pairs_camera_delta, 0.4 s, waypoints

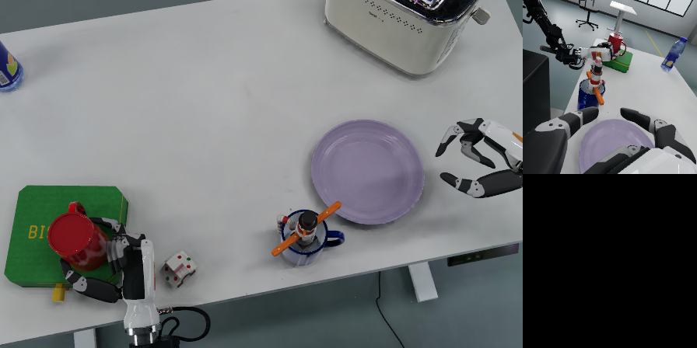R 251 -14 785, -95 25 16, -24 -97 10, 23, tips -8 109 204, -9 156 207, -16 119 145, -37 124 145, -55 128 144. L -274 108 870, -84 -46 -27, 39 -88 29, 69, tips -16 101 185, -14 195 188, 1 134 131, 21 141 129, 39 150 128. Camera 948, 0 -37 -93

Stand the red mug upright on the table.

R: position x=+0 y=+0 z=+0 rotation rx=+0.0 ry=-0.1 rz=+0.0 grip=+6 index index_x=+0 index_y=-1 index_z=+0 middle middle_x=+0 middle_y=+0 middle_z=+0 | L: position x=+1 y=-10 z=-25 grip=-44
